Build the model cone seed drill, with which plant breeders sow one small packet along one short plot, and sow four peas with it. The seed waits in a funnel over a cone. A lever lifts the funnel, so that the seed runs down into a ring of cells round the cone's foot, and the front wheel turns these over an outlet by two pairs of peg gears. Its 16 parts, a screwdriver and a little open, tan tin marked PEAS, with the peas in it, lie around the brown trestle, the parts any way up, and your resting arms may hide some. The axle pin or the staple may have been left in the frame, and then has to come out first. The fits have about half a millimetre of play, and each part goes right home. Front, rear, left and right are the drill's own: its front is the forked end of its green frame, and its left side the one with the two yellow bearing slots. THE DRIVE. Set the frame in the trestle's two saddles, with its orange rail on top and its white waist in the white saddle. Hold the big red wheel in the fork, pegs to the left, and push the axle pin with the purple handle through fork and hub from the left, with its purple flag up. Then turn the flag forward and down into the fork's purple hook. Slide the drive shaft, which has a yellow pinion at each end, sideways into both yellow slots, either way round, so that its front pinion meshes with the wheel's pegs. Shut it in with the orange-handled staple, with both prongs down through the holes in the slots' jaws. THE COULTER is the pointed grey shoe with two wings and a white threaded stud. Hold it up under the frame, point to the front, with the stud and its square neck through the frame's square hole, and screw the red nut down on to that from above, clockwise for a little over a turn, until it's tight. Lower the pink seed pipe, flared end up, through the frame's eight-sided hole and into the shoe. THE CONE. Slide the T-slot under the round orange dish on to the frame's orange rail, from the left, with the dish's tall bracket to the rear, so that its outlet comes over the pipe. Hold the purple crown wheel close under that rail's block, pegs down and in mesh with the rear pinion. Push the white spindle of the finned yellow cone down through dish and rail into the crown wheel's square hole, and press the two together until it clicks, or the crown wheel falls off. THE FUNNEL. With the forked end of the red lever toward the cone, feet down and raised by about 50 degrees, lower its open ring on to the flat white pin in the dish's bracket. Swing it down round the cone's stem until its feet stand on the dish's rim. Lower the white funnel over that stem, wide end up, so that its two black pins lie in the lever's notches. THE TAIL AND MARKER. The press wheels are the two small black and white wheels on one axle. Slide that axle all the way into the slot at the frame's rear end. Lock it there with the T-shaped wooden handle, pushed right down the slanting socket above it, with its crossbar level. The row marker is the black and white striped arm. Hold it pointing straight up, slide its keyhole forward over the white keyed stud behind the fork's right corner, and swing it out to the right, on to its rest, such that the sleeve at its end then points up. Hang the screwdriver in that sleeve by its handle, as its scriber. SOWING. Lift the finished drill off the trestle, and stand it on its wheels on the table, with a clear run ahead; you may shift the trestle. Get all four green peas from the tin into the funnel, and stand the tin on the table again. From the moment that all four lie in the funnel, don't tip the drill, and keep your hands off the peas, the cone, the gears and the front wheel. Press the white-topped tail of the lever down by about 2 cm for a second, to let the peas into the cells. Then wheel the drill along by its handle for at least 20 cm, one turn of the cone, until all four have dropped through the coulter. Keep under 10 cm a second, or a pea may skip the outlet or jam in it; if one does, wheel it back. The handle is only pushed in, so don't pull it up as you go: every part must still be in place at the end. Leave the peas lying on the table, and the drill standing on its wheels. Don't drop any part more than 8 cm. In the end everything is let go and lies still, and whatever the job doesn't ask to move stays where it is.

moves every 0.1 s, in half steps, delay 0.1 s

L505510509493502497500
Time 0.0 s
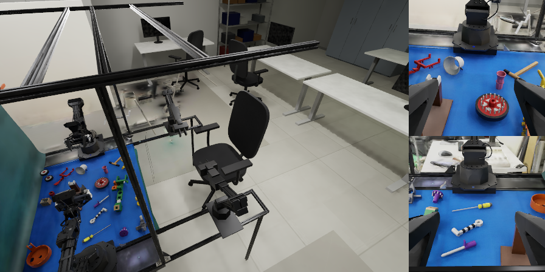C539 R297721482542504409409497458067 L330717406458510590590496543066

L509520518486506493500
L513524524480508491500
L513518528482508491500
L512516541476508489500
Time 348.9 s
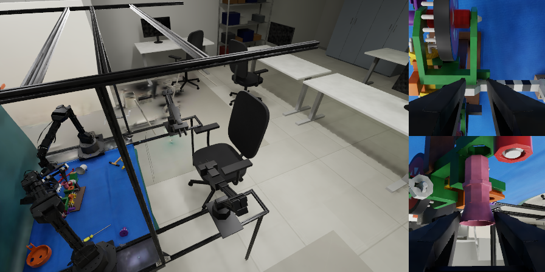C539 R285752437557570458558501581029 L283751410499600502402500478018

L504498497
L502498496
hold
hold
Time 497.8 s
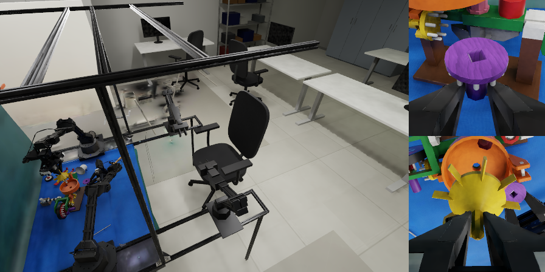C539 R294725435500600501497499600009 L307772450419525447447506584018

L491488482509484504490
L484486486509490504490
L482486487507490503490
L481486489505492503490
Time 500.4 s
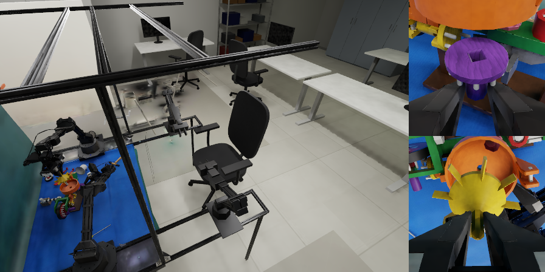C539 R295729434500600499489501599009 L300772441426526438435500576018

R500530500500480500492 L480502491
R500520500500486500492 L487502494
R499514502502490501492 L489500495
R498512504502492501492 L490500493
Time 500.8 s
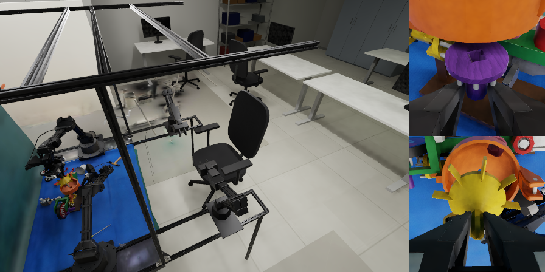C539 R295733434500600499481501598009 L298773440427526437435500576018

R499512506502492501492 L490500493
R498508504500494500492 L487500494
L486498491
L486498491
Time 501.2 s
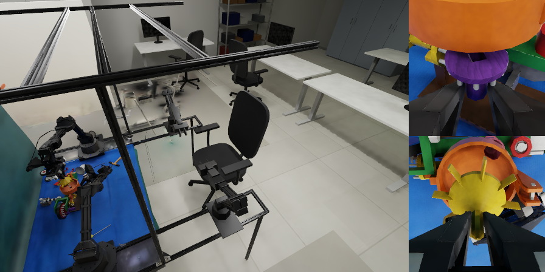C539 R295735435500600501477499597009 L296772438427526437435500576018

L490498493
L493500497
hold
hold
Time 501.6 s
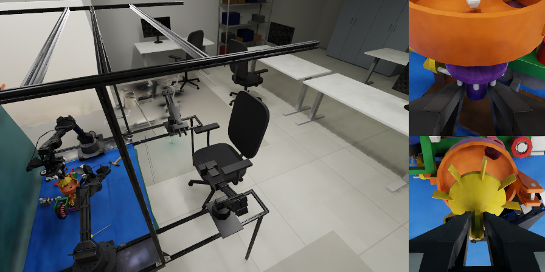C539 R295735435500600500477500597009 L295772437427526437435500576018

hold
L496500498
L492502498
L491500496
L492500494501500498490
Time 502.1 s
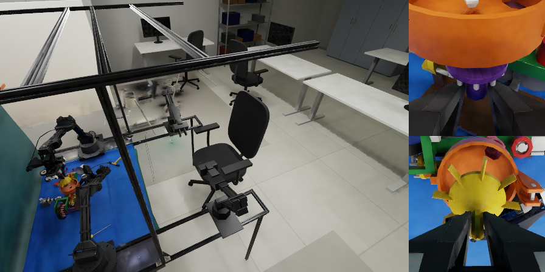C539 R295735435500600500477500597009 L294772437426526437435500576018

L493500492
L493500492
L494500490
L495502491
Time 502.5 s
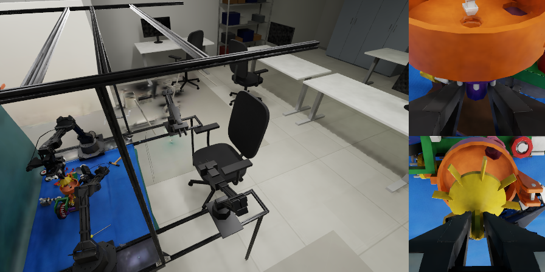C539 R295735435500600500476500597009 L293771436426526438435500576018

L495502491
L497500492
L497502492
L497502496
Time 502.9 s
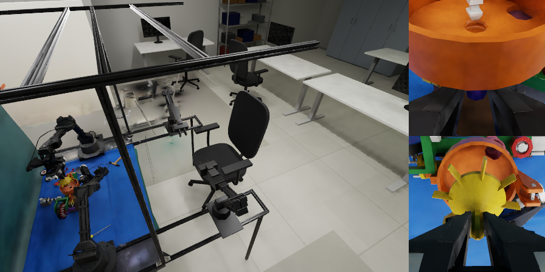C539 R295735435500600500476500597009 L292771435426526438435500576018

L497502496
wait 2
R502504501
R500506500
R498508499
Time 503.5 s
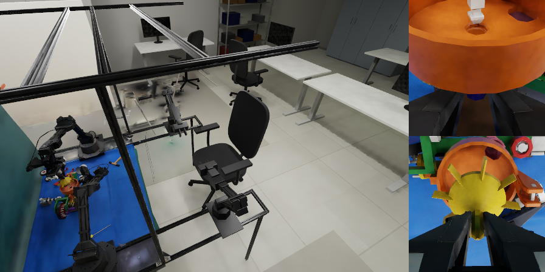C539 R295735435500600500476500597009 L292771434426526438436500576018

R498508499
R500508500
R500508500
R500510500
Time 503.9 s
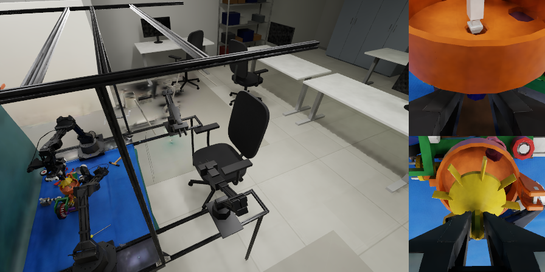C539 R295737435500600500476500597009 L292771434426527438436500576018

R500510500
R500512500500498500492
R499510502
R499506502
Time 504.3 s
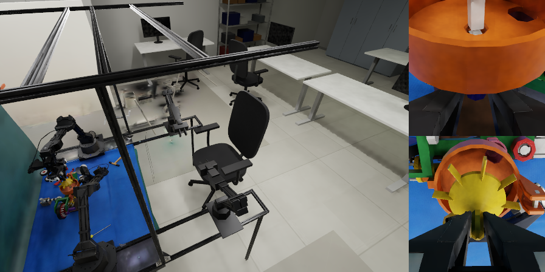C539 R295739435500600501476500597009 L292771434426527438436500576018

hold
hold
hold
R501504498
R502508496
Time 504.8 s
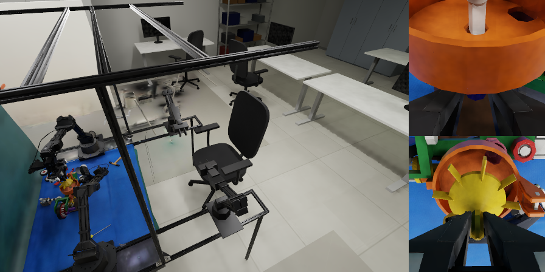C539 R295740435500600500476500597009 L292771434426527438436500576018

R501514498
R499514497
R501514498
R501512498
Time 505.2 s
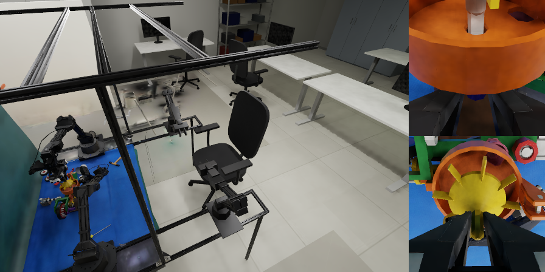C539 R295741435500600500476500597009 L292771434426527438435500576018

R501512498
R500514500
R500512500
R500510500
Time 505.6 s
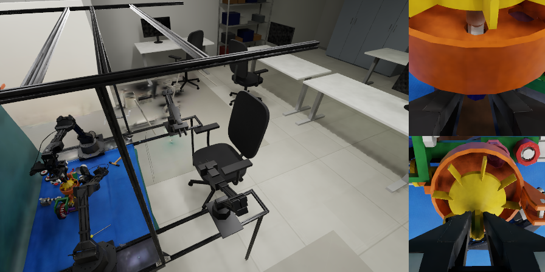C539 R295743435500600500476500597009 L292771434426527438435500576018

R500510500
R500512500
R500510500
R500506500
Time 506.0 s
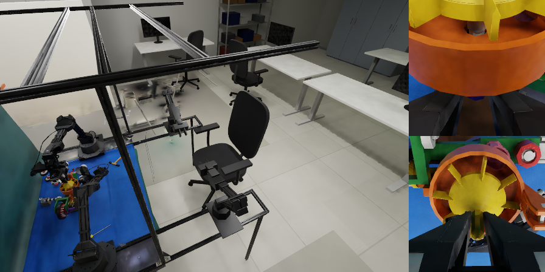C539 R295745435500600500476500597009 L292771434427527438435500576018

hold
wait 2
R500504500 L500498500
R500508500 L500496500499500502490
R500510500502500501492 L498496499
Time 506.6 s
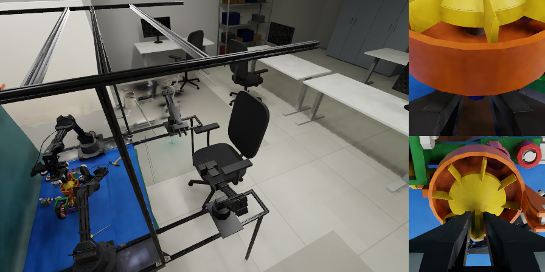C539 R295745435500600500476500597009 L292771434426527438435500576018

R499512502504500502492 L498494499500500504490
R499514502
R499518502505500503492
R498522504507502503492
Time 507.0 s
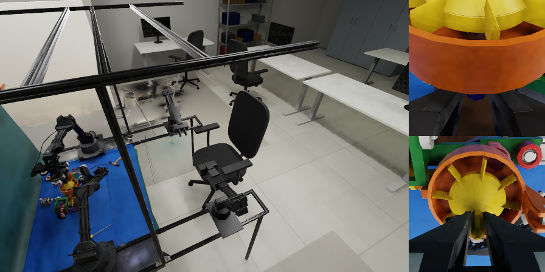C539 R295746435500600500476500597009 L292771434426526438435500576018

R498526504507502503492
R501530498
R501534494503500504492
R501532498
R501528503
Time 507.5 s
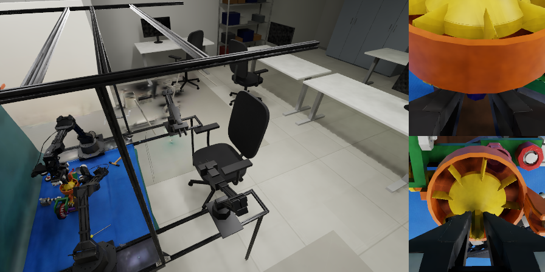C539 R295748435499600500475499597009 L292771434426526438435499576018

R499522502
R499518502
R499514502
R499512502
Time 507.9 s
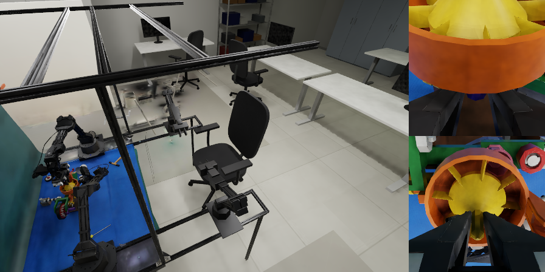C539 R295749435499600500475500597009 L292771434426526438435499576018

R499512502
R500510500
R500510500
R502510501
R500508500
R500508500
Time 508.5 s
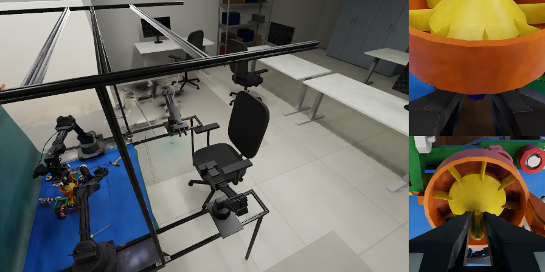C539 R295749435499600500476499597009 L292771434426526438435499576018

R500508500
R500508500
R500508500
R500508500
R500508500
R500506500
R500506500
R500506500
R500504500 L500502500
R500502500500500500492 L499504502
R500502500500500500520 L499504502
R500502500500500500520 L500506500
R499488506503500499514 L501506503500502500514
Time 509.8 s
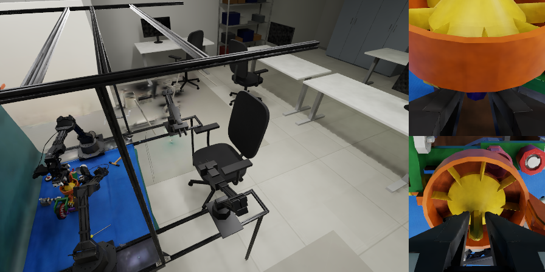C539 R295750435498600501476498597020 L292771434426525438435499576018

R499472513504500500500 L501510503501502498505
R502454501501500498500 L514506507499500497500
R503442488493500497500 L527508508
R505454485490498498500 L528510511499500493500
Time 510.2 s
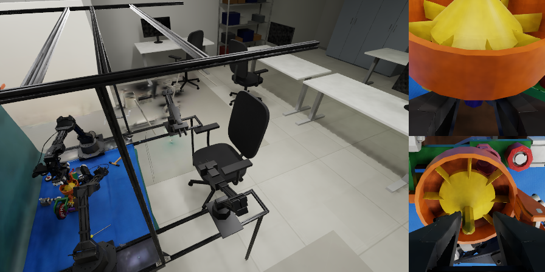C539 R294746437497600504476495597027 L292769434426522437435497576022

R503470488493498497500 L535512519499502493500
R504482491495500497500 L540512523499502493500
R503486493 L545514530499504493500
R503488493495498497500 L547514531500506491500
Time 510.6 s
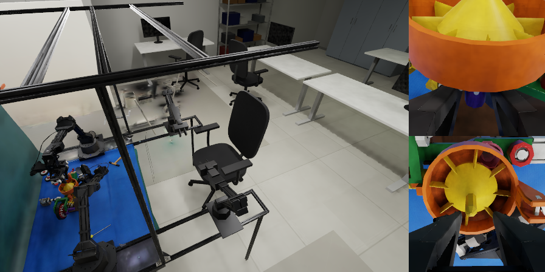C539 R294743436498600503476496597027 L293767434428521434432498574023

R503488495 L545516532502508492500
R503488495 L547518536503510493500
R503488495 L549518541503510493500
R502490496 L551518546504512491500
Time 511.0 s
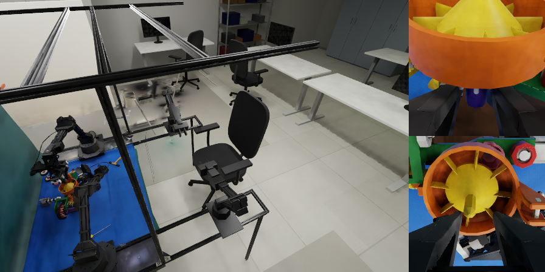C539 R295743435498600502476497597027 L293767435429521433431497572023

R501492498 L553518547504514491500
R500494500 L550520544504514491500
R500494500 L546520537502514490500
R499494502 L544520534502514492500
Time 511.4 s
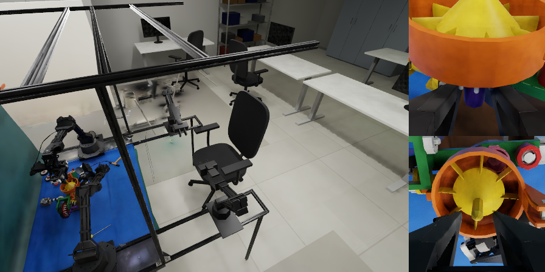C539 R295743435498600502475498597027 L295767437429522433431497572023

R499494502 L543520531502512492500
R499494502 L543520531502512492500
R499494502 L542520533502514492500
L537516529502512492500
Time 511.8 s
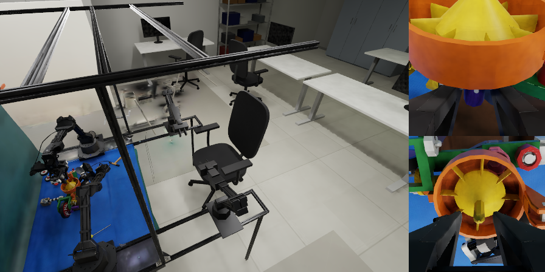C539 R295742435498600501475498597027 L296767438429523434432497573023

L530512521501510494500
L519510511
L509508504
L503506499
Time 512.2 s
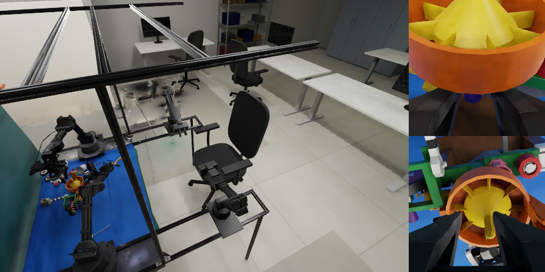C539 R295742435499600501475499597027 L300768441426525438435498576024

L501506498
L501506498
L501504498
hold
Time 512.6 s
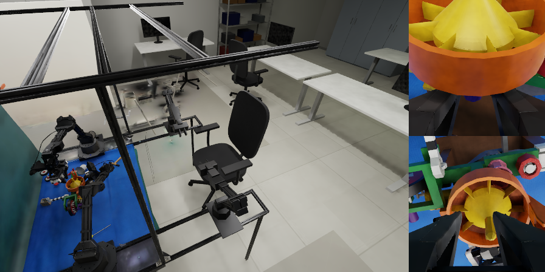C539 R295742435499600501475499597027 L300769441426525438435498576024

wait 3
L498502499
L498504499
L497504501
L497508501
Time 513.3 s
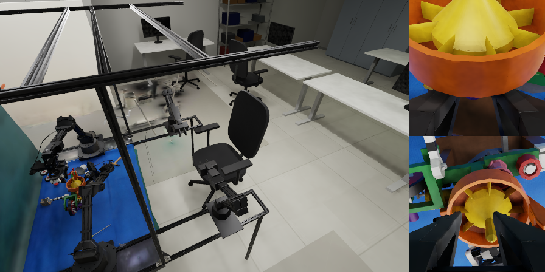C539 R295742435499600501475499597027 L300769441426525438436499577024

L499506502
L494502499
L482498496504494502500
L477498493504490502500
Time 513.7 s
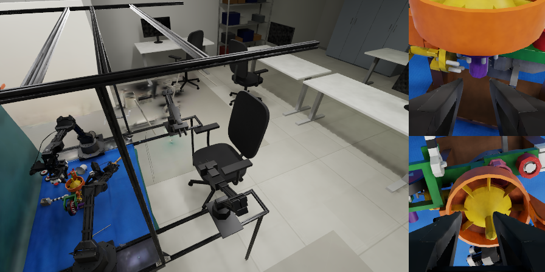C539 R295742435499600501475499597027 L305770444424525441439500579023

L480496495504490502500
L484496497501492503500
L483496499501494503500
L482496500504494502500
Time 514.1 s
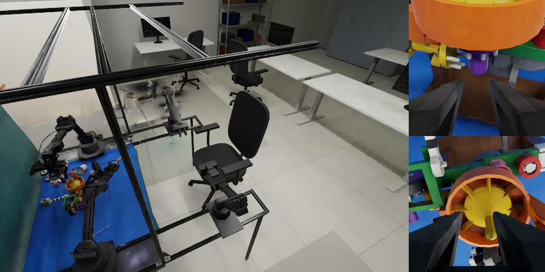C539 R295742435499600501475499597027 L306771444424525440438500578023

L479494497504494502500
L474494494504492502500
L473494492502492501500
L471496491502492501500
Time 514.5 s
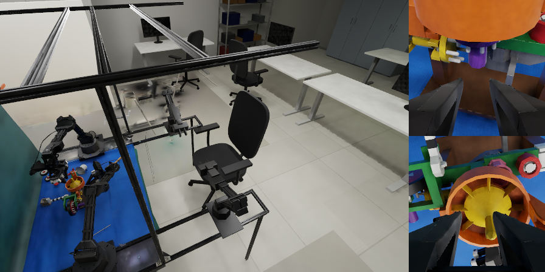C539 R295742435499600501475499597027 L307771446424526440438500579023

L470494488501492503500
L470494488503492504500
L474496490504494502500
L479496492
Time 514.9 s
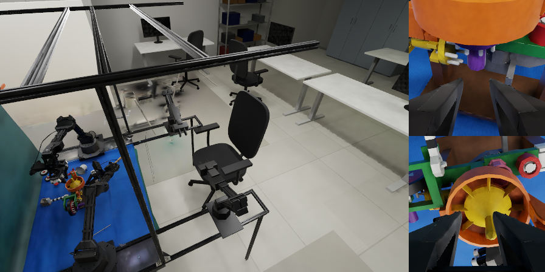C539 R295742435499600501475499597027 L305771445425526439437500578023

L490496498
hold
hold
hold
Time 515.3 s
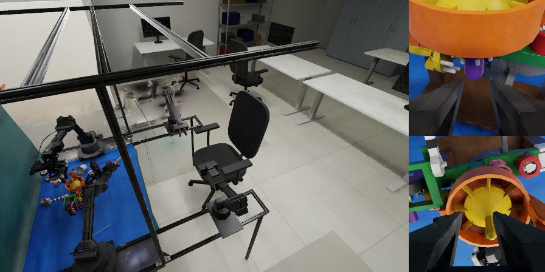C539 R295742435499600501475499597027 L303771444426526438436499577023

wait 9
R470508497498492499500 L499498511502504492500
R443514495498482499500 L501496522506508483500
R425516495498482499500 L502496529508510479500
R418518505500482500500 L505488536510512478500
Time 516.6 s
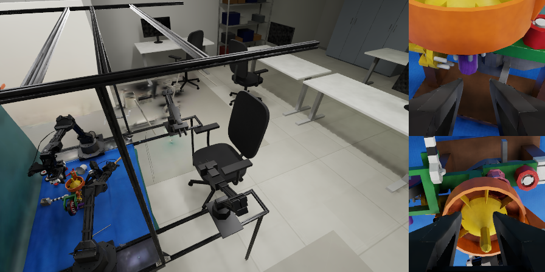C539 R290743435499600500467499595027 L303771446426531440438501578023

R423522517500478500500 L508480539513514477500
R425524524502474501500 L513476544517516477500
R448516517500484500500 L511476532514510484500
R450518521502484501500 L512474535513512486500
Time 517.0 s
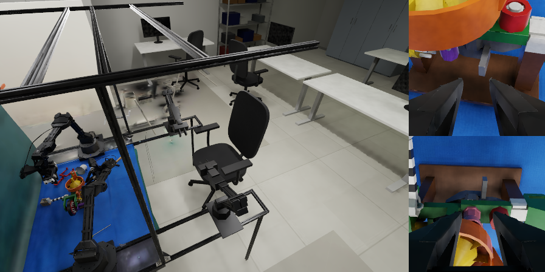C539 R277747438499600501454499589027 L304770452426544449444503583023

R444524529502478501500 L514472540515516487500
R435528536502474501500 L517466548518520484500
R446520525502486501500 L512470535514514489500
R449522529502486501500 L516468536515514492500
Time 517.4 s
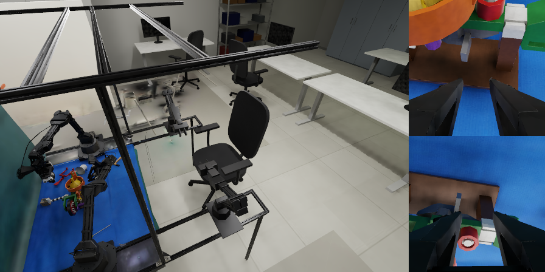C539 R267750443499600501443498582027 L306768459426553459452501588023

R447526537502478501500 L520464542518518491500
R441530545503474499500 L524458551520522490500
R452522531503486499500 L519464540516516494500
R455526534503486499500 L521462539515516496500
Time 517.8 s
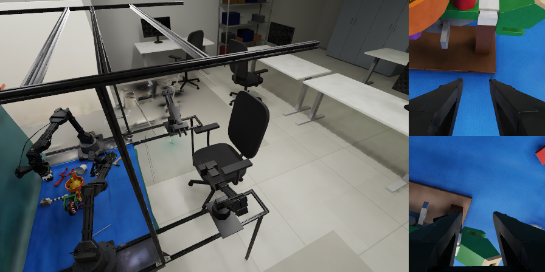C539 R257754451499600502432498573027 L309763466425560472461495592023

R457530544504478500500 L526458543520520496500
R450534554504474500500 L529448551524522496500
R461524537503484499500 L524458538517516497500
R463526540503486499495 L528462535516516499500
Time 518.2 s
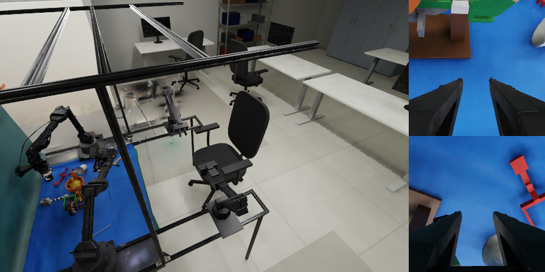C539 R249758459499600503423497563027 L313758473424564486471486595023

R465532552503480499495 L532456540520518500500
R459536563503474499500 L540446546524522500500
R468528545503484499500 L531458532515516501500
R472530546504484497500 L536460528516516503500
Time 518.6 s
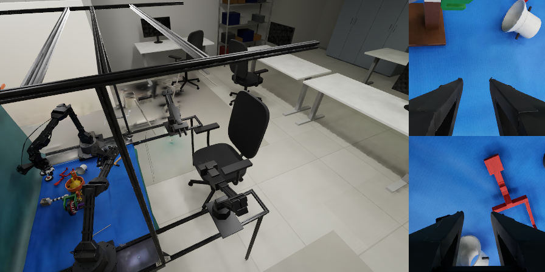C539 R244762467498600504416497553023 L317753479424565499479477595023

R472534555504478497500 L540458528520518505500
R469538565504476497500 L546448533522522506500
R477530549504486497500 L539460525515518505500
R483532550505484498500 L538466504510514507500
